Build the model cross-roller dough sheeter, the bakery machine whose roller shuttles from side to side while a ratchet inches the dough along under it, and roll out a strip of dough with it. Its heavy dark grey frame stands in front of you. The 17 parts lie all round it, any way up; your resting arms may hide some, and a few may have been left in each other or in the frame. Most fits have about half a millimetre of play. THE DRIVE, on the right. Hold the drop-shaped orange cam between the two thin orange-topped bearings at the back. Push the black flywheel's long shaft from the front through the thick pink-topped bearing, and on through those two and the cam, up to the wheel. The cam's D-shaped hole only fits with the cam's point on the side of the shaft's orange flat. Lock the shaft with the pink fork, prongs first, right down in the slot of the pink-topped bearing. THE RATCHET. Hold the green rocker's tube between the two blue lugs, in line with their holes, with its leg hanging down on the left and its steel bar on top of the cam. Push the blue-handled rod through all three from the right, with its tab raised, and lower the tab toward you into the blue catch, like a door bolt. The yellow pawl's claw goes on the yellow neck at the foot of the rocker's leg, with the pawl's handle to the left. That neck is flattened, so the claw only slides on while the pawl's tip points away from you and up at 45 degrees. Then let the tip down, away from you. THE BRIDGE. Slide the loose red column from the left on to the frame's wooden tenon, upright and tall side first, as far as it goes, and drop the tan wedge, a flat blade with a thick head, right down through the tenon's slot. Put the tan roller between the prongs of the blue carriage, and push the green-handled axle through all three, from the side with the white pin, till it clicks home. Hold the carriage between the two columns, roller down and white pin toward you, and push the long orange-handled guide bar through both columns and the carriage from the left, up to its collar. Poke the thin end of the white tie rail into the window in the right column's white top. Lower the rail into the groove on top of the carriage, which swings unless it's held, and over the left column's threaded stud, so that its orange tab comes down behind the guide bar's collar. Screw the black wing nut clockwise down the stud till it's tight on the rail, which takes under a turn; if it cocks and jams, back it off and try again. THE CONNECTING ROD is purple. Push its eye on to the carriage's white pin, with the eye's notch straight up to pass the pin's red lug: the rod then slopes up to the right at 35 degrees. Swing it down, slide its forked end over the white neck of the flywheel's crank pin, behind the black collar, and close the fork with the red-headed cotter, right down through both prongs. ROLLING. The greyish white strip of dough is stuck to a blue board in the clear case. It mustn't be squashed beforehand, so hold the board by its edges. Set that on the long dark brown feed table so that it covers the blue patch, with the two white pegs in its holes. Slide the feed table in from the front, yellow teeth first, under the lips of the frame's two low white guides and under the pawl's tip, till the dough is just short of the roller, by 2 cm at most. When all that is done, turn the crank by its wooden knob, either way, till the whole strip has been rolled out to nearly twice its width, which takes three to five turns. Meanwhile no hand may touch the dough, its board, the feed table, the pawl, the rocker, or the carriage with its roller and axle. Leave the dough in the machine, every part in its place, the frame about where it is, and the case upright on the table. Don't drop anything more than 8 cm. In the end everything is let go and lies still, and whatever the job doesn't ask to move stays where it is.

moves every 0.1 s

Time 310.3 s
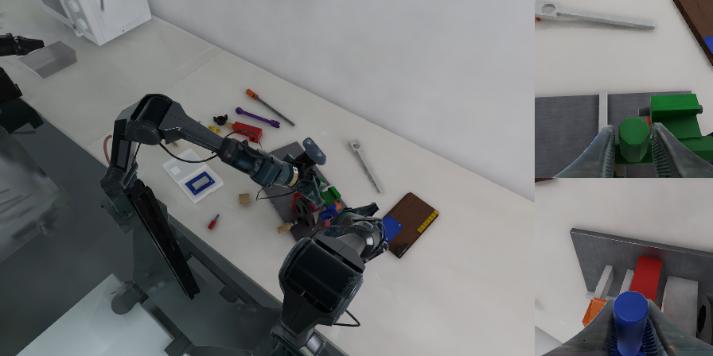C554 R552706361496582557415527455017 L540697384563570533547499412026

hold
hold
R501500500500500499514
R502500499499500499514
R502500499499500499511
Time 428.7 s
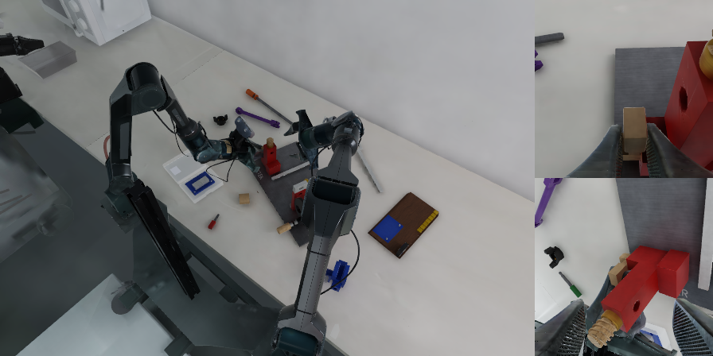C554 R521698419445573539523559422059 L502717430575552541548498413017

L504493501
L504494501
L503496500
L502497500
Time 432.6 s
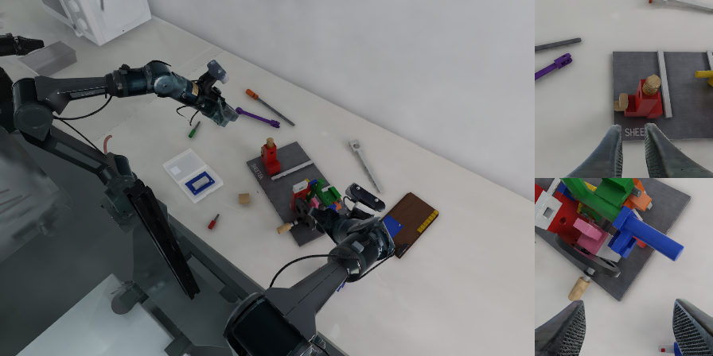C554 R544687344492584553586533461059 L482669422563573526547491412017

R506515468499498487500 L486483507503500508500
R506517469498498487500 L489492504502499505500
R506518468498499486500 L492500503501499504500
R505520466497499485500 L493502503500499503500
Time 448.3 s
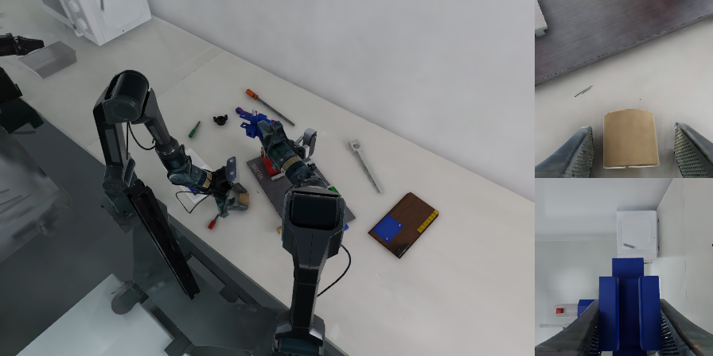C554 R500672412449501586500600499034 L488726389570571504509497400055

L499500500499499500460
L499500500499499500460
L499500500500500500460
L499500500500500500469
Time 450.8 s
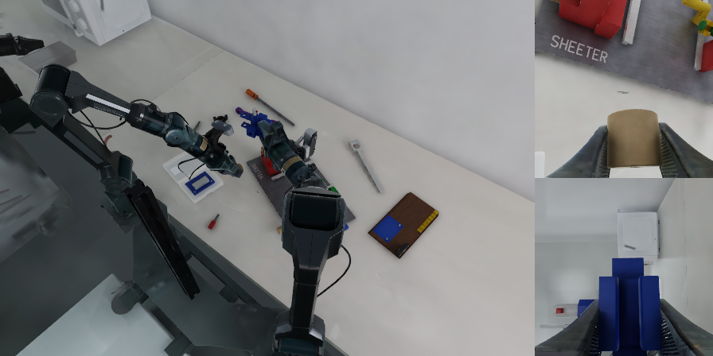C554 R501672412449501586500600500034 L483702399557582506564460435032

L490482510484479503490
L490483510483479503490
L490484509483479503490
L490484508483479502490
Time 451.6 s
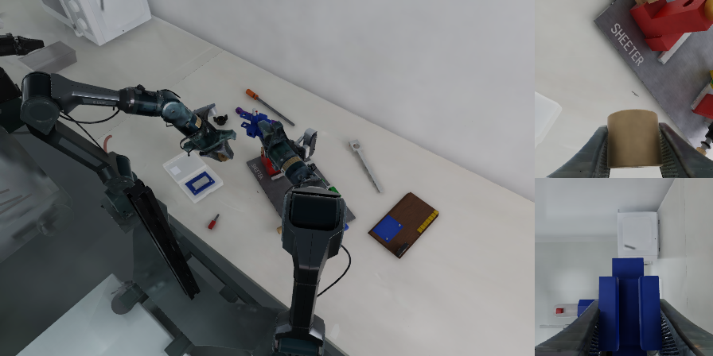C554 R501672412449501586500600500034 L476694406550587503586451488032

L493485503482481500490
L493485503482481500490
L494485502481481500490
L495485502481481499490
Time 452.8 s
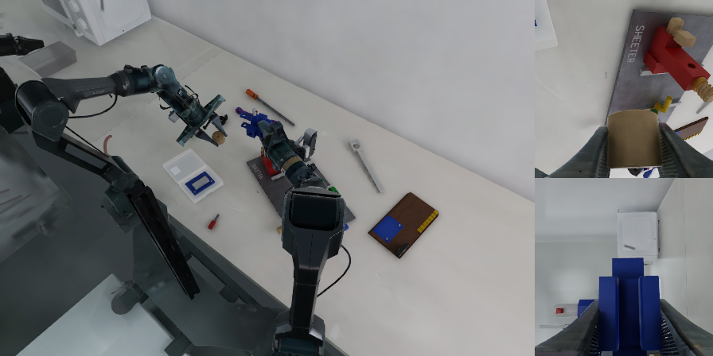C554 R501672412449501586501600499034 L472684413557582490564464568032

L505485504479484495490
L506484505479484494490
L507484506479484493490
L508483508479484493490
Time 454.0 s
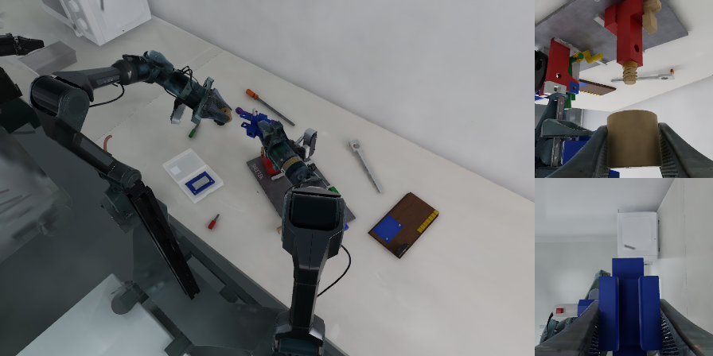C554 R501672412449501586501600499034 L478675426578561488511505599032

L513491495495499496490
L513492493497500497490
L513493492498501497490
L513493492498501497490
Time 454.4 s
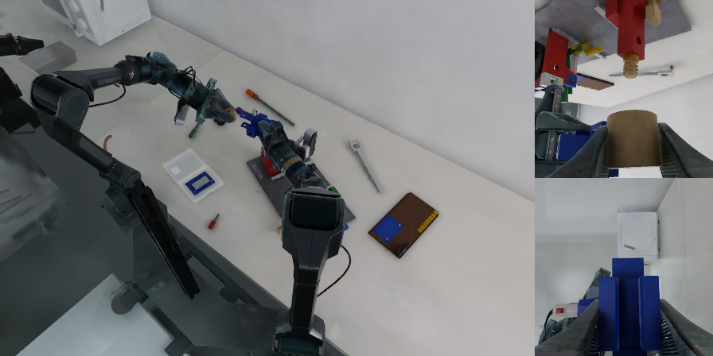C554 R501672412449501586501600499034 L480674425579560489509507599032

L513493492499501498490
L512494492498501498490
L510494494498501498490
L507494495498502498490
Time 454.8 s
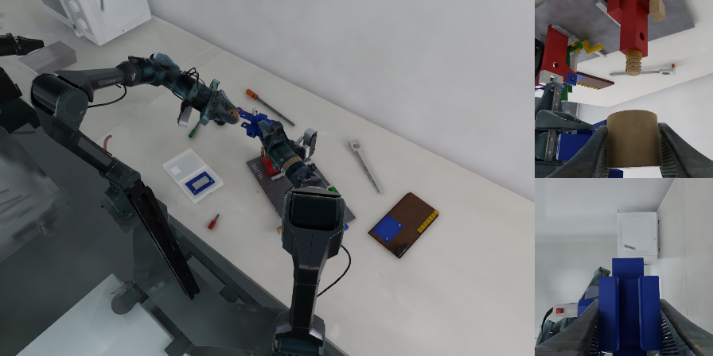C554 R501672412449501586501600499034 L482674424579560489509507599032

L506494496499502498490
L505493496499502498490
L505493496499502497490
L505493496499502497490
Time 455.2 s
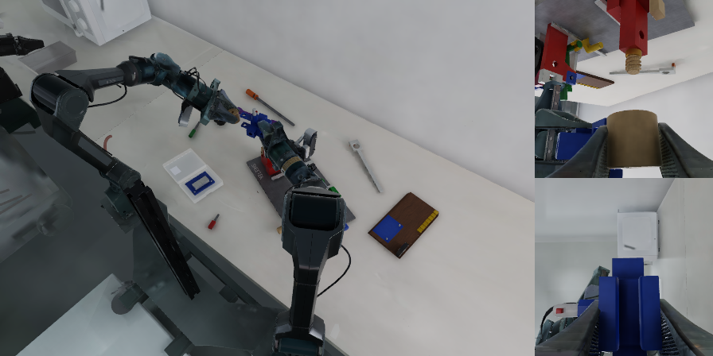C554 R501672412449501586501600499034 L483674424580560489509507599032

L504495496499502498490
L502496496
L501498496
L500499497
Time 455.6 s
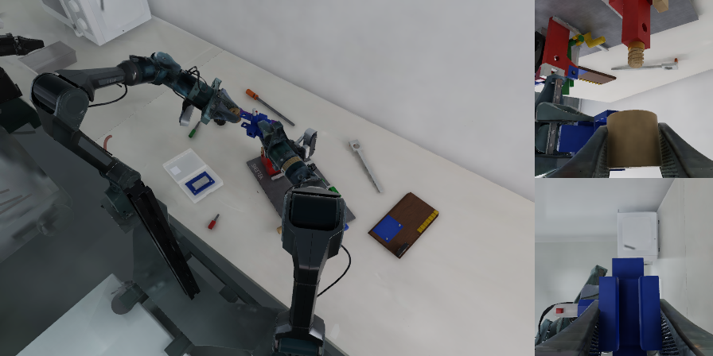C554 R501672412449501586501600499034 L484673423580558488510508599032

hold
hold
hold
hold
L499501500499501498490
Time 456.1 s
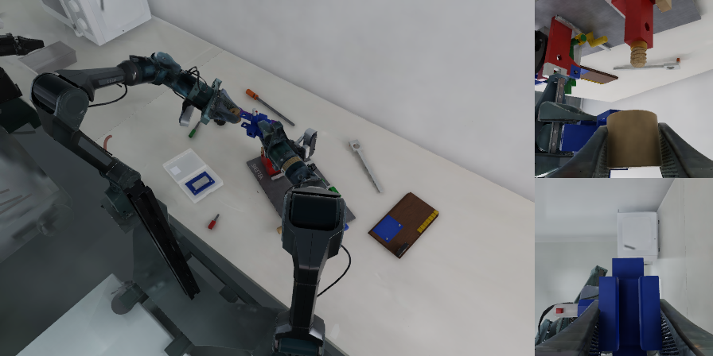C554 R501672412449501586501600499034 L484672423580558487511508599032

L498503500499502497490
L498503500499501497490
L497504501
L497504501
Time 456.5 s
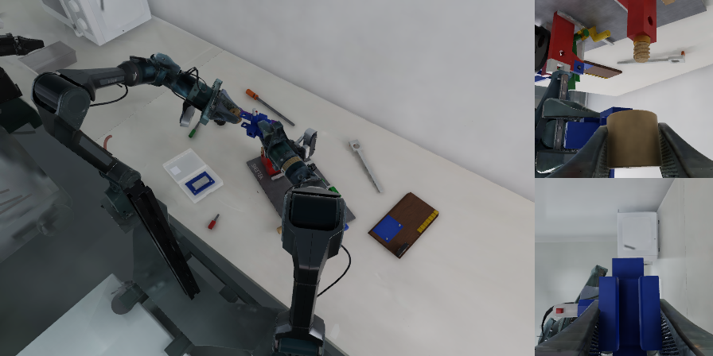C554 R501672412449501586501600499034 L484672422582555485513508599032

L497504501
L500504499
L502503498
L504502497
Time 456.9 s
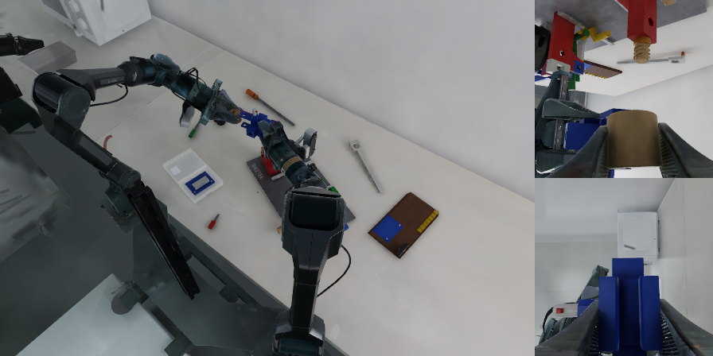C554 R501672412449501586501600499034 L484673422582555485513508599032

L505502497
L504502499
L502502501
L501502502
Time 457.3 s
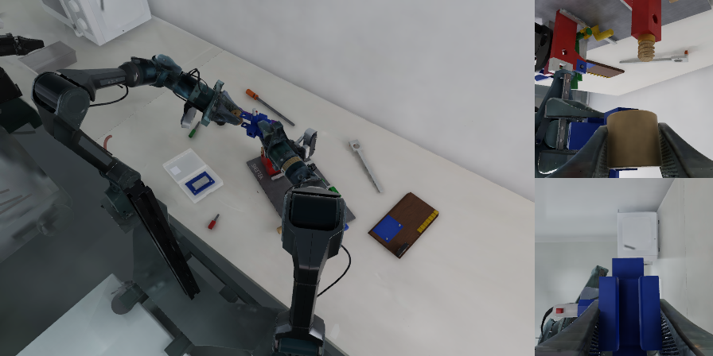C554 R501672412449501586501600499034 L485672421582555484514508599032

L501502502
L501503502
L500504502
L500504501
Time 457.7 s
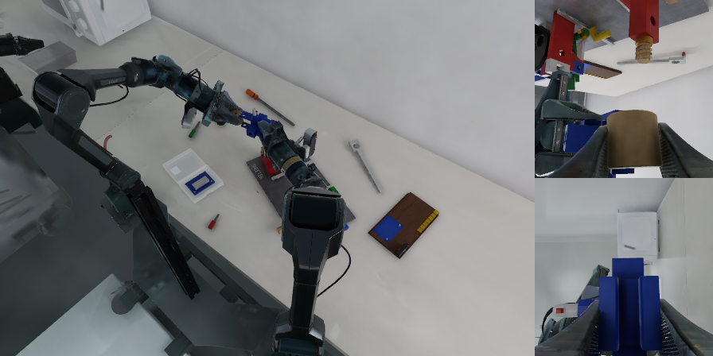C554 R501672412449501586501600499034 L485673421582555485512509599032

L500504500
L500502500
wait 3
L501501500501501501490
L501500499502501503490
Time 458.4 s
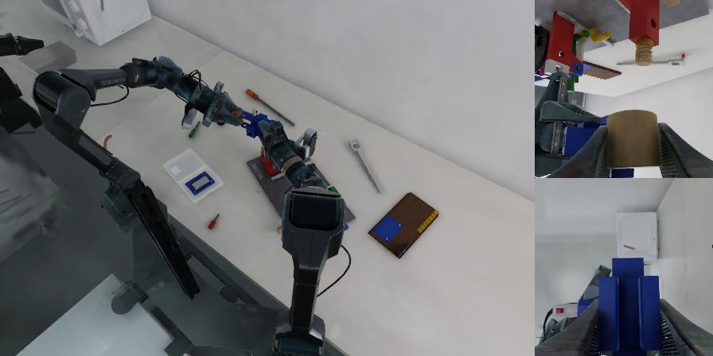C554 R501672412449501586501600499034 L485674421582556485512509599032

L502500499502501504490
L501499500503500504490
L501499500503500504490
L501498500503500505490
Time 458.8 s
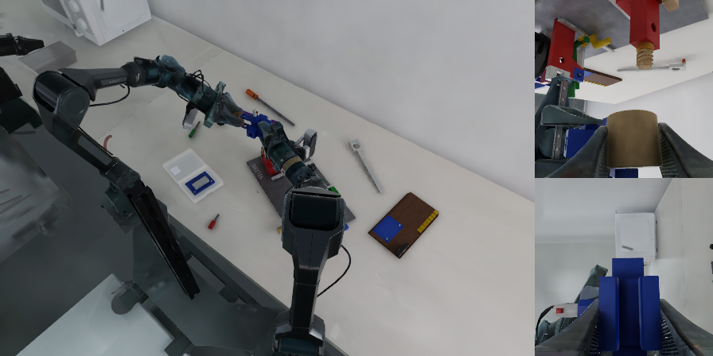C554 R501673412450502586501600499034 L486674421579559486512508599032

R500497500 L502497500504500505490
R500497500 L502497500504499505490
R500497500 L502496500504499505490
R499497500 L503496499504499505490
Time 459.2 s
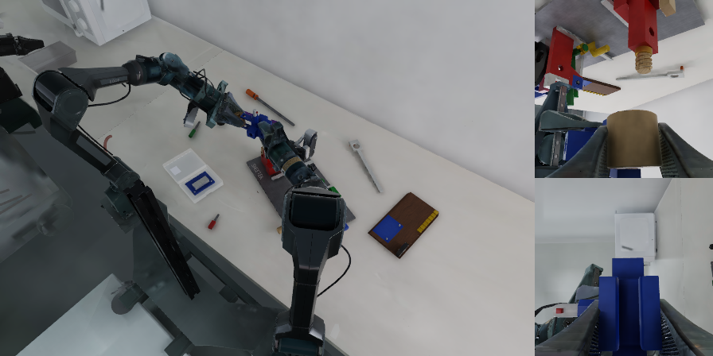C554 R501673412450502586501600498034 L487674421576564488512505599032

R499497500 L502496499503500504490
R499497500 L500496500502500502490
R499498500 L499497500
L499497500
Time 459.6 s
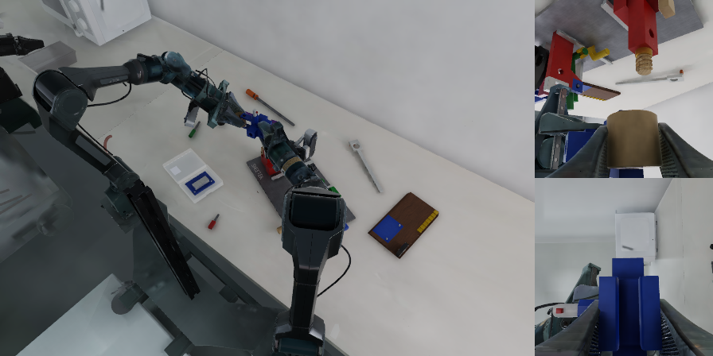C554 R501673412450502586501600499034 L488674420574566488512504599032

L499497500
L499497500
L500498500
hold
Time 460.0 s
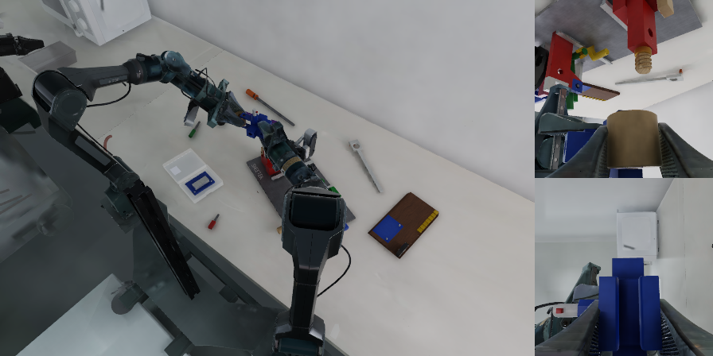C554 R501672412449501586500600499034 L488673420574566489512504599032

hold
hold
L502499499501500501490
L505498497
L504498498
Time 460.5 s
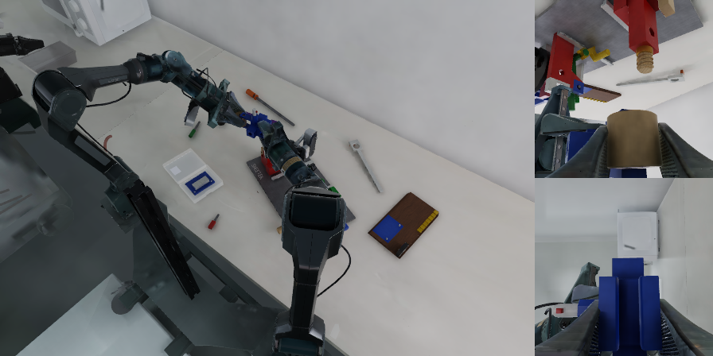C554 R501672412449501586500600499034 L488673420573567489512503599032

L505498497500499501490
L507497496500499502490
L506498497
L505498498
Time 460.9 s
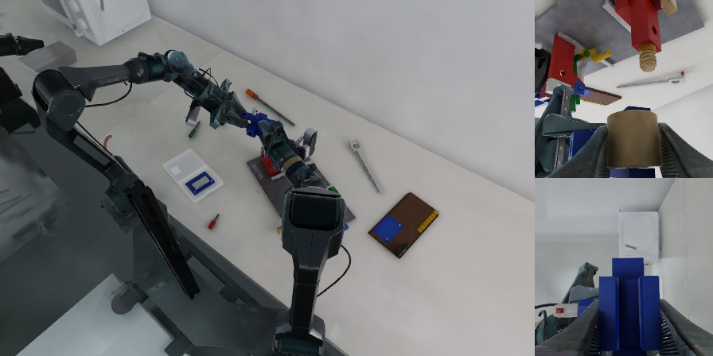C554 R501672412449500586500600500034 L489673418572569490512502599032

R501502500 L503499500
R501502500 L503499501
R501502500 L503499501
R501502500 L503499501
R501502500 L502500501
R500502500 L502500501
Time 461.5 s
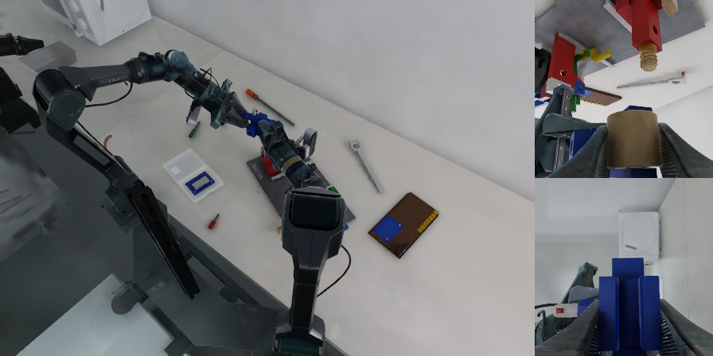C554 R501672412449500586500600500034 L489673418571569490512503599032

hold
hold
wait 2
L502499501
L503500502
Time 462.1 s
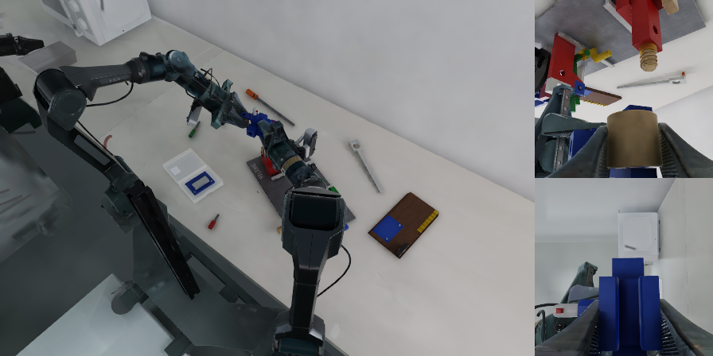C554 R501672412449500586500600500034 L490673418571569489512503599032

L503499502
L502499502
L501499501
hold
hold
hold
hold
hold
L501499501
L501500501499499500490
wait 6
L501500502500500498490
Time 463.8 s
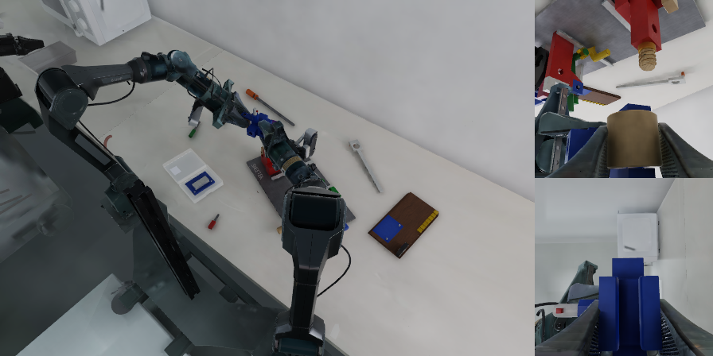C554 R501672413450501586500600499034 L491673419572569489511503599032

L501500503500500497490
L501500503
hold
hold
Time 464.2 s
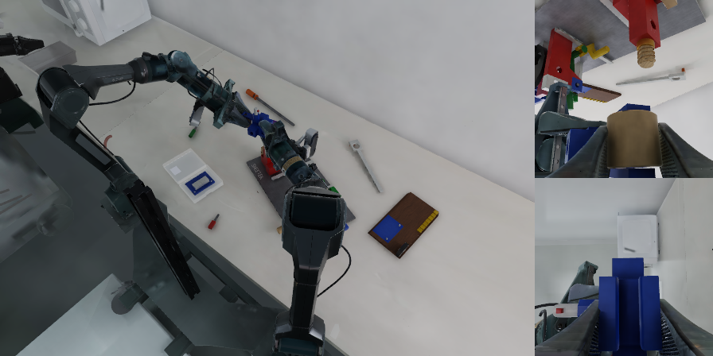C554 R502672413450501587500600499034 L491673419573568489512503599032

R498500499
R498500499
R498499499
hold
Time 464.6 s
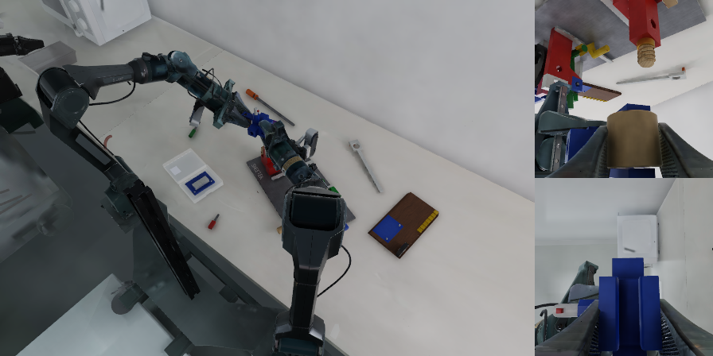C554 R502672413450501587500600499034 L491673419573567489512503599032

hold
hold
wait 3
L500500499500500500514
L501501497500501501509
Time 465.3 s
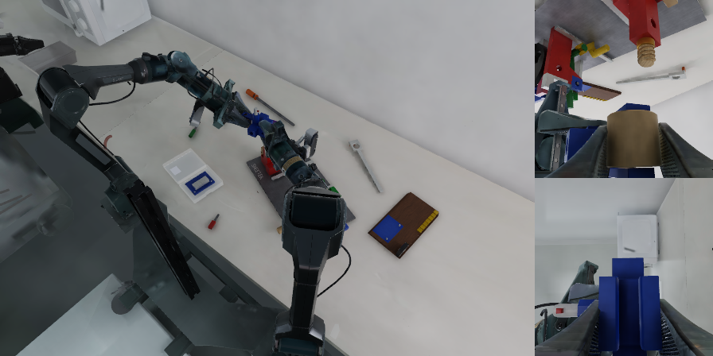C554 R500672412449501586501600499034 L492673419574567489511504599037

L501501497500501501507
R506498502 L499503497502503502500
R506498502 L499503498503503502500
R506498501 L499503498503503502500
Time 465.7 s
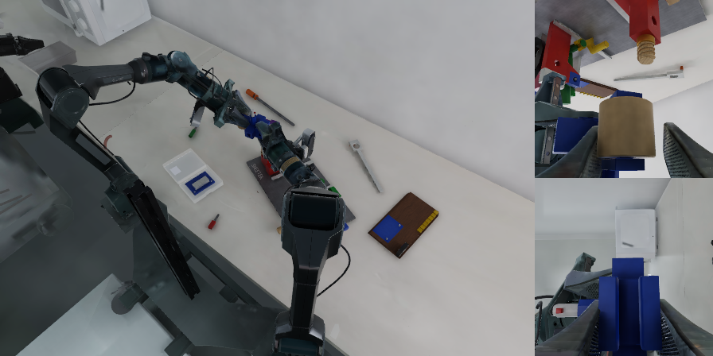C554 R500673412448502586501600499034 L492672419574566489510505599041

R505498501 L499503498503503501500
R503498501 L499503498503503501500
R503498501 L499503498503503501500
R503498501 L499503498502503501500
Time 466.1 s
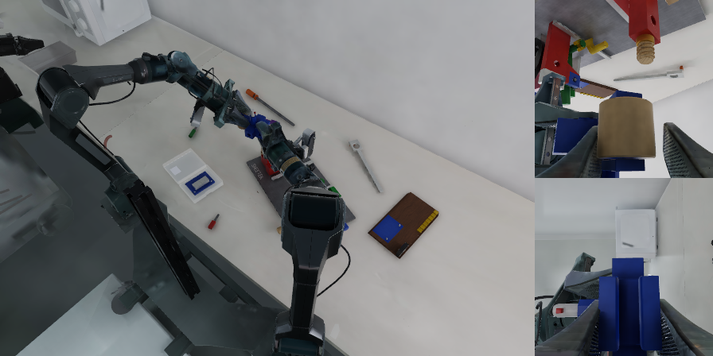C554 R500673412448501586501600499034 L492672419574567490510504599041

R503499501 L498502498502502501500
R503499501 L498502498
R503499501 L499502498
R502500501 L499501498
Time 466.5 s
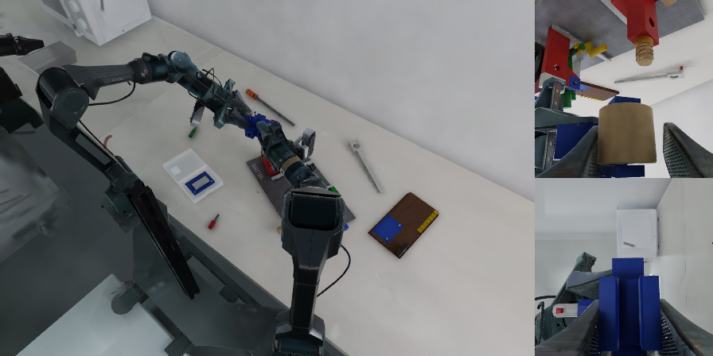C554 R500672412448501586501600499034 L492673419573567490512502599041

R502500501 L499501498
hold
hold
hold
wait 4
